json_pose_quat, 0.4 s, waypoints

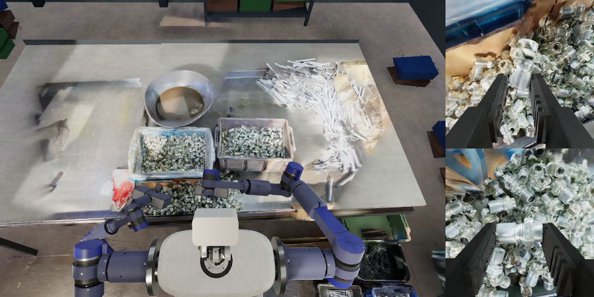R 383 15 100, 40 -7 -91, -15 -99 1, 31. L 361 265 133, 53 -19 -83, -37 -93 -2, 16. Camera -125 -7 1334, 52 -2 -85, -2 -100 1
{"right": {"position": [0.383, 0.015, 0.100], "rotation": [0.019, 0.975, -0.073, 0.208], "gripper": 0.031}, "left": {"position": [0.361, 0.265, 0.133], "rotation": [0.043, 0.939, -0.183, 0.288], "gripper": 0.016}}

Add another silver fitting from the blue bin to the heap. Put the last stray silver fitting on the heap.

{"right": {"position": [0.383, 0.026, 0.078], "rotation": [0.018, 0.975, -0.071, 0.208], "gripper": 0.000}, "left": {"position": [0.354, 0.263, 0.077], "rotation": [0.069, 0.950, -0.143, 0.268], "gripper": 0.000}}
